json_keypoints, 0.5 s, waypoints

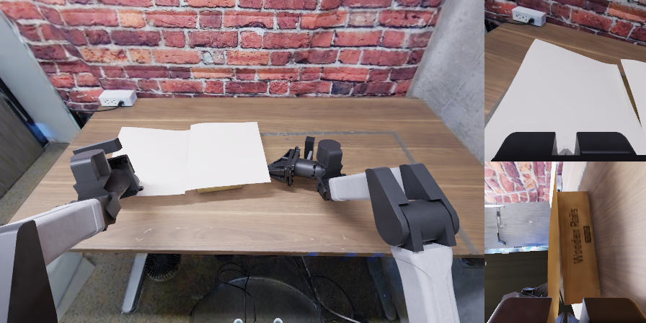R 510 -6 69, 38 92 -12, -6 -10 -99, 3. L 455 350 92, 89 11 -44, 20 -97 16, 0. Camera 28 47 610, 70 1 -72, 1 -100 -1
{"right": {"points": [464.8, -116.2, 83.6, 511.2, -5.0, 80.6, 509.8, -7.3, 58.2]}, "left": {"points": [348.3, 336.9, 145.2, 457.1, 340.6, 93.8, 453.2, 359.9, 90.7]}}

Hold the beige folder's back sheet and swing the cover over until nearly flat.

{"right": {"points": [463.2, -115.0, 84.6, 510.8, -4.5, 80.5, 509.5, -6.4, 60.6]}, "left": {"points": [341.7, 335.4, 137.6, 449.7, 339.4, 84.4, 445.7, 358.7, 81.4]}}
